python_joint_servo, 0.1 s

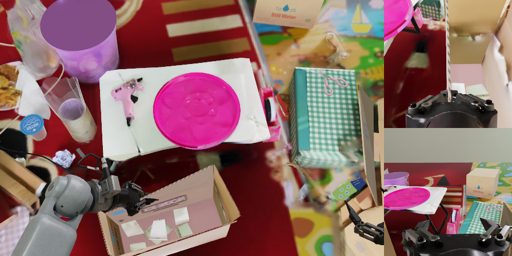R joints -102 76 77 110 23 -7 -51, 322 -439 371, 92 23 -31, 24 -97 -1, 96. L joints 50 -61 -5 -85 14 20 62, 425 67 171, 14 -62 -77, -97 -23 0, 4. Camera 101 -5 1246, 45 -5 -89, -10 -99 0
right.servo_j([-1.785, 1.335, 1.341, 1.911, 0.409, -0.117, -0.884])
right.gripper.move(0.096)
left.servo_j([0.877, -1.072, -0.089, -1.491, 0.252, 0.355, 1.085])
left.gripper.move(0.004)

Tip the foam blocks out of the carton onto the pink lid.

right.gripper.move(0.097)
left.servo_j([0.871, -1.040, -0.112, -1.593, 0.237, 0.431, 1.129])
left.gripper.move(0.000)
